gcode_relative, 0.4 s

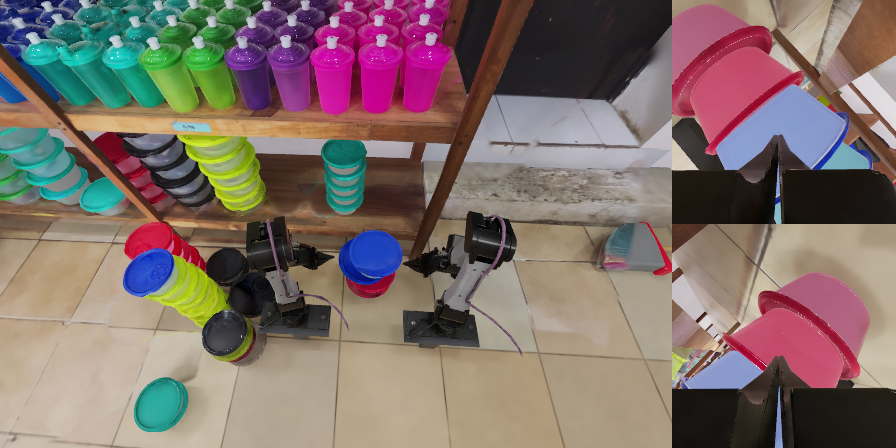R 238 -147 143, 42 57 -71, -72 -26 -64, 0. L 224 141 190, 45 -66 -60, 76 -8 65, 0. Camera -256 54 1171, 53 6 -84, 7 -100 -3

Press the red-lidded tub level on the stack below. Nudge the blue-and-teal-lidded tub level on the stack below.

T1 G91 G1 X-13.7 Y7.4 Z-17.6 A4.5 B3.0 C0.5 S0.0
T2 G91 G1 X-9.9 Y-3.1 Z-4.9 A-2.0 B3.2 C-0.8 S0.0
